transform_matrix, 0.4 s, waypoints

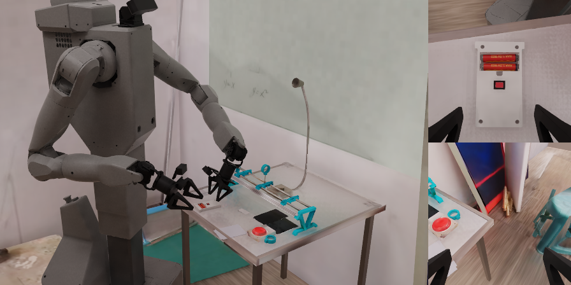R 446 -252 200, 93 0 -37, 0 -100 -1, 89. L 392 101 49, -35 -36 -86, -72 70 0, 70. Camera 994 -1602 950, -31 89 -34, 94 33 0
right matrix: 0.373 -0.003 0.928 0.446 -0.013 -1.000 0.002 -0.252 0.928 -0.013 -0.373 0.200; gripper: 0.089
left matrix: -0.600 -0.718 -0.352 0.392 -0.619 0.696 -0.365 0.101 0.507 -0.001 -0.862 0.049; gripper: 0.070

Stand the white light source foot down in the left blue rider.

right matrix: 0.374 -0.003 0.928 0.445 -0.013 -1.000 0.002 -0.254 0.928 -0.013 -0.374 0.199
left matrix: -0.606 -0.711 -0.356 0.390 -0.613 0.703 -0.361 0.097 0.507 0.000 -0.862 0.018; gripper: 0.071
